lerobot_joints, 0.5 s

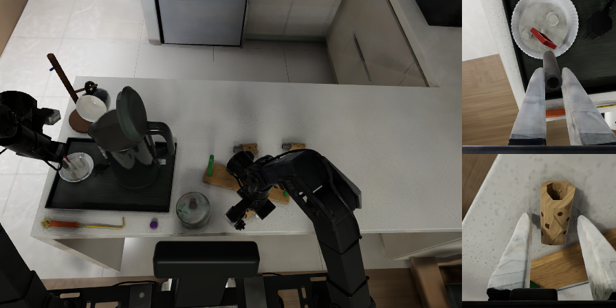R joints 35 130 -67 29 -4 -95, 277 -150 18, 0 -6 -100, 76 65 -4, 40. L joints 10 118 -80 38 -5 21, 379 397 141, 24 -4 -97, -19 -98 -1, 15. Camera -5 -3 871, 48 -9 -87, -2 -100 9
{"right_j1.pos": 35.2, "right_j2.pos": 130.0, "right_j3.pos": -67.4, "right_j4.pos": 28.6, "right_j5.pos": -3.7, "right_j6.pos": -95.2, "right_grip.pos": 41, "left_j1.pos": 9.9, "left_j2.pos": 118.1, "left_j3.pos": -80.1, "left_j4.pos": 37.9, "left_j5.pos": -5.0, "left_j6.pos": 21.2, "left_grip.pos": 15}

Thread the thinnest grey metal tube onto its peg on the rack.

{"right_j1.pos": 34.4, "right_j2.pos": 125.6, "right_j3.pos": -74.4, "right_j4.pos": 39.1, "right_j5.pos": -3.1, "right_j6.pos": -95.4, "right_grip.pos": 42, "left_j1.pos": 9.8, "left_j2.pos": 119.7, "left_j3.pos": -74.7, "left_j4.pos": 31.1, "left_j5.pos": -4.8, "left_j6.pos": 21.3, "left_grip.pos": 10}
